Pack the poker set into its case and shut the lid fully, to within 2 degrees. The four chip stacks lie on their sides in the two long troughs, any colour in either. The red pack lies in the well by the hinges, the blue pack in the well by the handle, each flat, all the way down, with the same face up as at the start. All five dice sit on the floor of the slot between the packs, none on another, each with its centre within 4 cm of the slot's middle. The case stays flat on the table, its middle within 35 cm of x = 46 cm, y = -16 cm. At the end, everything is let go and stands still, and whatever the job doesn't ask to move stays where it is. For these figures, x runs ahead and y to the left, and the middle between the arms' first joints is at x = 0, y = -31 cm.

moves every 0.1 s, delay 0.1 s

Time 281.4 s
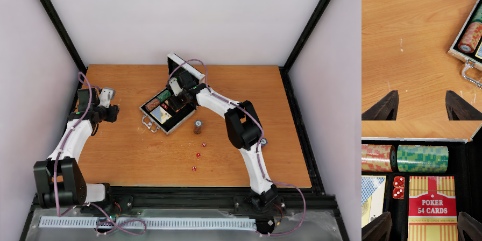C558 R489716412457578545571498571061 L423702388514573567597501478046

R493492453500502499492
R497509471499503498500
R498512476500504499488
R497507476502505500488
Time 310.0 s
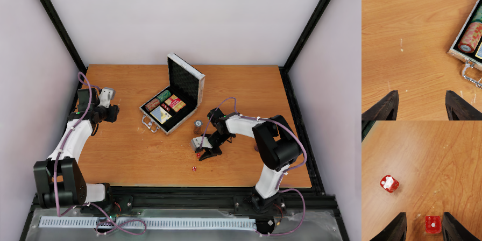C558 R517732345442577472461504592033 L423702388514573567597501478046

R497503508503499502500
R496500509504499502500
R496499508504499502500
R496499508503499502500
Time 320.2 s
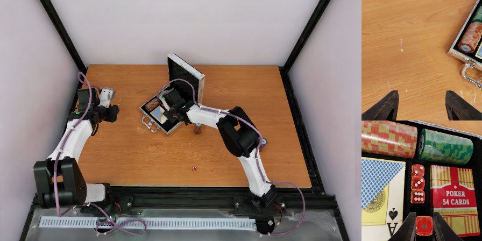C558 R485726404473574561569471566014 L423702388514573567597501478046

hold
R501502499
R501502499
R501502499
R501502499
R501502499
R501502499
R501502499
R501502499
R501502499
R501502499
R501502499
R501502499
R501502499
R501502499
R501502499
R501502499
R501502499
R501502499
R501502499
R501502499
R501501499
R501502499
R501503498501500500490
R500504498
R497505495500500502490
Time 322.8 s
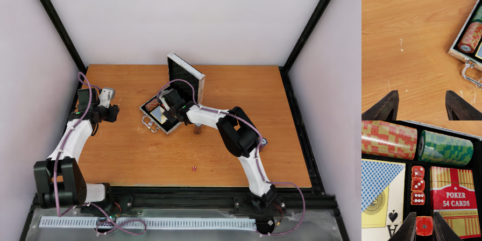C558 R485726404473574562569471566014 L423702388514573567597501478046

R492504492499500504490
R490504491499500505490
R488504489498499505490
R490505490495498508490
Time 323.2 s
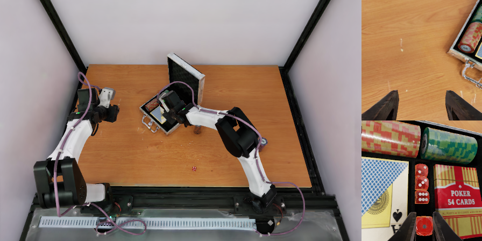C558 R484727404472573563571471565014 L423702388514573567597501478046

R491506491492497510490
R492507492489497512490
R493507492487496514490
R493508492487495515490
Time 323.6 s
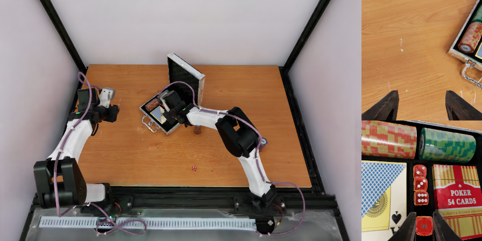C558 R485728404470573562574477563014 L423702388514573567597501478046

R494508492487494516490
R493508494491494513490
R493506496495494511490
R492504499497495507490
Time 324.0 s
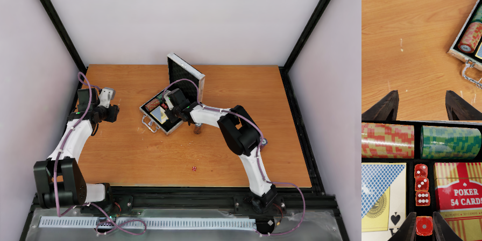C558 R485729405462574556575489565014 L423702388514573567597501478046

R493503501498496505490
R494503501498496504490
R496503500497496504490
R496503499497496503490
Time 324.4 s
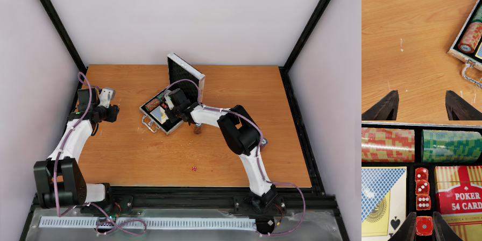C558 R484729405460572557575491565014 L423702388514573567597501478046

R497503499497496503490
R496503498497496503490
R496503498497496503490
R496503497497496502490
R496503497497496502490
R496503498497496502490
R497503498497496502490
R497503498497496502490
R497503498497496502490
R497503498497496502490
R497503498497496502490
R496503497497496502490
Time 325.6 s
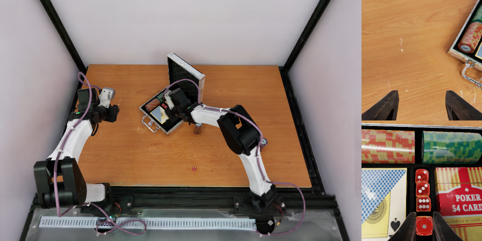C558 R484729406458572556575492566014 L423702388514573567597501478046

R496503497498497501490
R498503498
R498503498
R498503498
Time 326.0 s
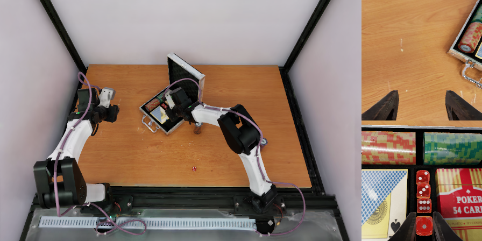C558 R484729406456572555574494567014 L423702388514573567597501478046

R499503498
R499503497
R499503497
R499503497499499499514
R499503497499499500509
R499503497499499499507
R500503497
R501503498
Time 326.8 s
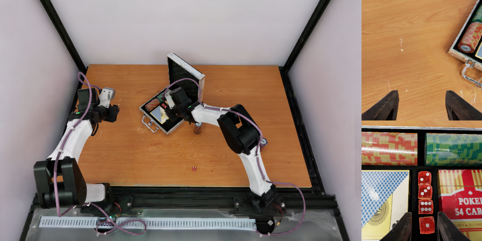C558 R483729406455571554574495568023 L423702388514573567597501478046

R501503498
R501502498
R500487496
R500472495
R504459480498499499500
R509447466499498499500
R513446455500498500507
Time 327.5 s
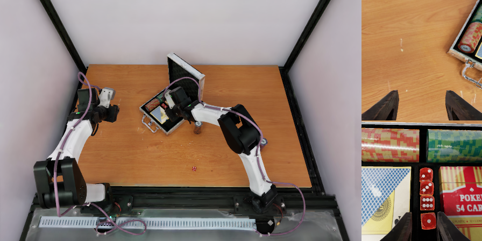C558 R484728404456574551573496568023 L423702388514573567597501478046

R516451450501499501507
R517465453501500501505
R520482454500500499505
R522491454499501499505
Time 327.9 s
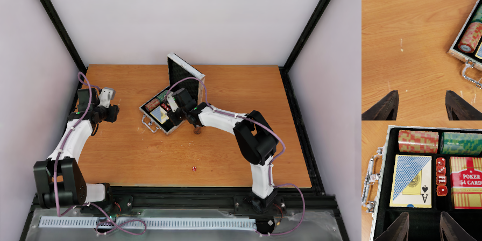C558 R487717390454574549570497571030 L423702388514573567597501478046

R522491456
R520487458502501501500
R519485460503501502500
R518485463504502502500
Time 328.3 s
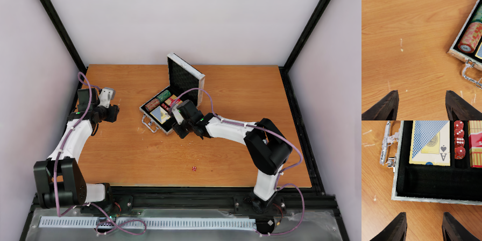C558 R494719375455578543568499573033 L423702388514573567597501478046

R518487464505502502500
R518490464505503502500
R518492466505503502500
R519493466505504502500
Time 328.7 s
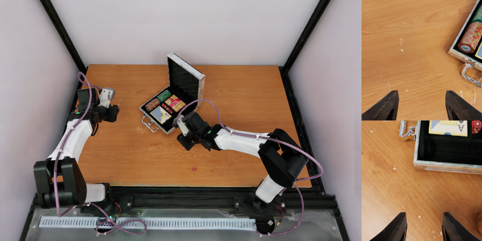C558 R499720361454579541566500575033 L423702388514573567597501478046

R519494466505504502500
R520495467505504502500
R520497467504504502500
R520498470504504502500
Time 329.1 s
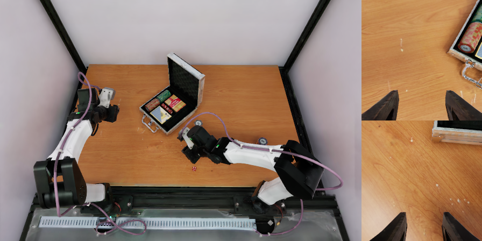C558 R504722348453579539565501576033 L423702388514573567597501478046

R519500474504504502500
R517500480504505501500
R514501486504505501500
R512502491504505500500
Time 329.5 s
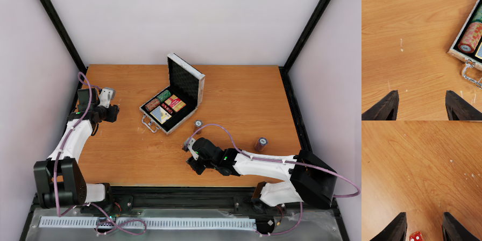C558 R508723338451579538563502577033 L423702388514573567597501478046

R512504493504505500500
R511503496504505501500
R510500497505505501500
R508498499505505502500
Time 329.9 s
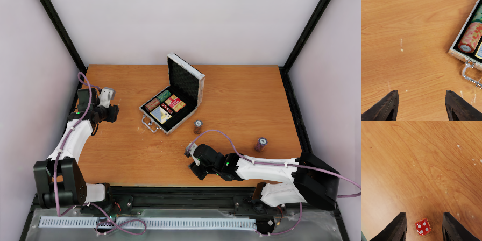C558 R510726334453580537564502577033 L423702388514573567597501478046

R507497499505504502500
R507498499505504502500
R507498500505504502500
R506497502505504502500
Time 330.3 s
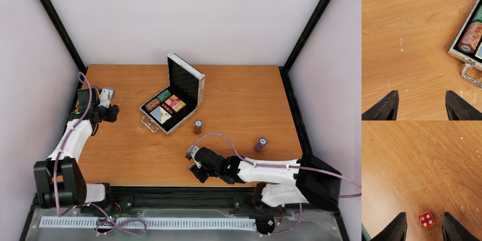C558 R511727331453580537564502577033 L423702388514573567597501478046

R505495505506504502500
R504494506506504502500
R504494506506504502500
R504494506505504501500
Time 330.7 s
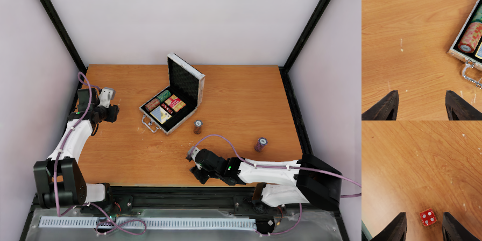C558 R511728331452580537564502577033 L423702388514573567597501478046

R505494506505504501500
R505494506505504501500
R505494506505504501500
R505494506505504501500
R505494506505504501500
R505494506505504501500
R504495505504503501500
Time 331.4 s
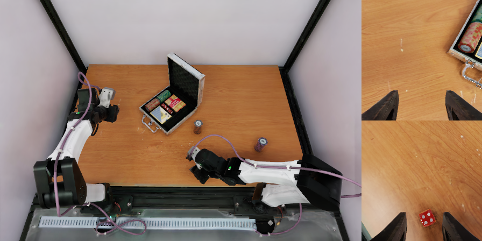C558 R511727331452579539564502576033 L423702388514573567597501478046

R503498503503503500500
R502500502
hold
hold
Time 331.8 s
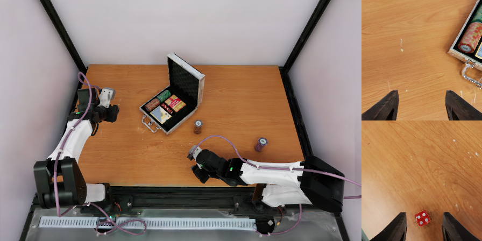C558 R512726332453578542566500575033 L423702388514573567597501478046

hold
hold
R499504499500492500500
R498506499500484500500
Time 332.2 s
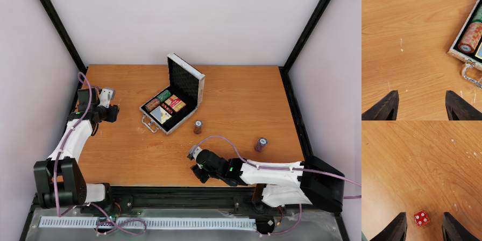C558 R512726332453577542567499575033 L423702388514573567597501478046

R496508499500476500500
R494508499500471501500
R491509496500469501500
R491511493499468501500
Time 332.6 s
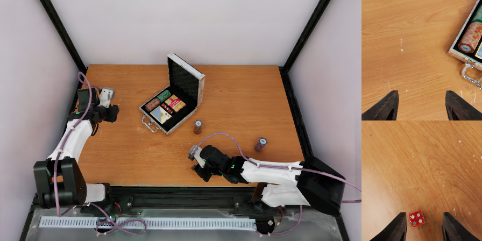C558 R513728334448578535554499584033 L423702388514573567597501478046

R491509491499472501500
R492507492499478502500
R492505493500483503500
R493505495499488503500
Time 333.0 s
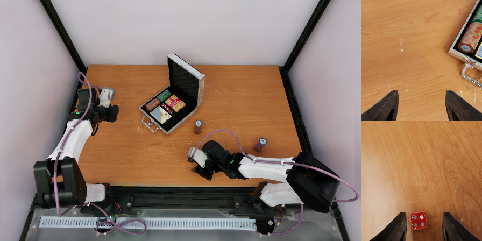C558 R512731333442578523536499593033 L423702388514573567597501478046

R496506496499492502500
R497505496499494502500
R498503497499496502500
R498502497498496501500
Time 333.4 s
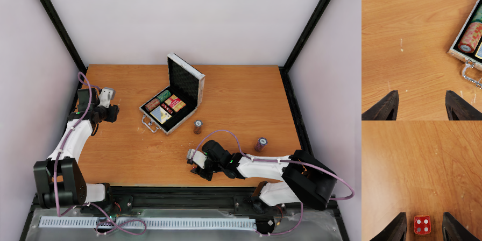C558 R511733332440578521531498595033 L423702388514573567597501478046

R498501498498497501500
R498502497498497501500
R498501498498497501500
R498501498498497501500
R499502497497497501500
R498502497497497501500
R498502497497497501500
R499502498498497501500
R498501498498497501500
R498501498498497501500
R499501498498497501500
R499501498498497501500
R499501498498497501500
R499501498498497501500
R499501498498497501500
